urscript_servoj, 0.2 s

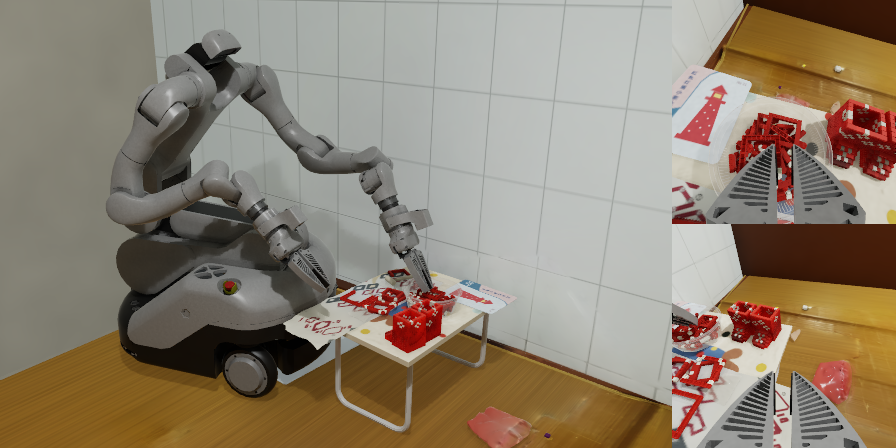R joints -84 -9 -1 -153 37 -66 -40, 420 -236 140, 74 -10 -67, -14 -99 0, 20. L joints 17 9 33 -79 -70 58 45, 647 -12 73, 51 -22 -83, -17 -97 15, 20. Camera 976 -1670 868, -32 88 -34, 94 34 0
servoj([-1.4674, -0.1636, -0.0105, -2.6621, 0.6532, -1.1443, -0.7014]) # right
rq_move(212) # right
servoj([0.3050, 0.1629, 0.5777, -1.3770, -1.2232, 1.0180, 0.7901]) # left
rq_move(213) # left

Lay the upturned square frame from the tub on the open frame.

rq_move(210) # right
servoj([0.3043, 0.1676, 0.5920, -1.3563, -1.2016, 0.9940, 0.7656]) # left
rq_move(210) # left
